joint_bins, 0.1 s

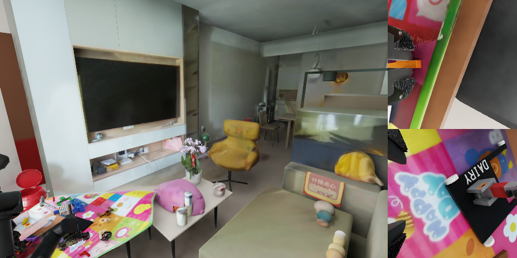R joints 17 -39 17 -129 4 50 40, 301 -150 26, 28 50 -82, 86 -50 -1, 82. L joints -15 52 -90 -133 -94 23 -90, 138 138 15, 23 12 -97, -38 92 2, 12. Camera -243 -1218 1021, 89 39 -24, 41 -91 0

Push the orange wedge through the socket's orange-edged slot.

128 128 128 128 128 128 128 255 125 131 130 122 131 126 125 0
